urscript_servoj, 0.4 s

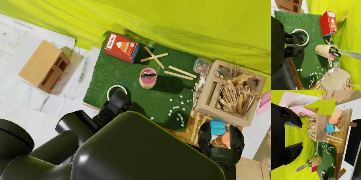R joints 48 -4 -2 -117 -179 -8 -8, 261 -218 205, 80 14 -58, -18 98 0, 67. L joints 19 18 -30 -84 18 17 14, 243 124 21, 55 -15 -82, -26 -97 0, 7. Camera 138 35 1212, 13 5 -99, 34 -94 0
servoj([0.8459, -0.0734, -0.0274, -2.0489, -3.1291, -0.1388, -0.1451]) # right
rq_move(48) # right
servoj([0.3239, 0.3071, -0.5172, -1.4593, 0.3067, 0.2998, 0.2515]) # left
rq_move(233) # left

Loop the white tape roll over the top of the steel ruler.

rq_move(45) # right
servoj([0.4268, 0.3920, -0.4803, -1.8475, 0.3704, 0.5533, 0.3441]) # left
rq_move(255) # left
